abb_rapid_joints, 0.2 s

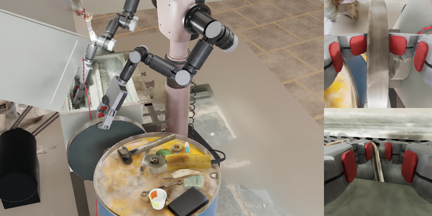R joints -60 101 -142 51 -3 -61 -116, 598 -230 -110, 43 3 -90, -18 -98 -12, 32. L joints -134 -83 139 -86 -21 86 -37, 619 279 82, 46 -12 -88, -25 -97 0, 12. Torso joints 148. Base. Head -10 60. Camera 1078 1781 1378, -38 -70 -61, -88 48 0
T_ROB_R: MoveAbsJ [-60.3,101.1,-141.5,51.0,-2.9,-60.6,-115.9], vmax, fine, tool0;
T_ROB_R: g_MoveTo 32.2;
T_ROB_L: MoveAbsJ [-133.8,-82.8,139.1,-85.6,-21.5,85.7,-37.0], vmax, fine, tool0;
T_ROB_L: g_MoveTo 11.7;
Set_torso [147.9];
Set_base [0.0,0.0,0.0];
Set_head [-9.9,60.0];

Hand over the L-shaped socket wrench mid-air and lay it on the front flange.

T_ROB_R: MoveAbsJ [-60.3,101.1,-141.6,51.3,-2.9,-61.0,-115.7], vmax, fine, tool0;
T_ROB_R: g_MoveTo 31.7;
T_ROB_L: g_MoveTo 10.9;
Set_head [-9.8,60.0];
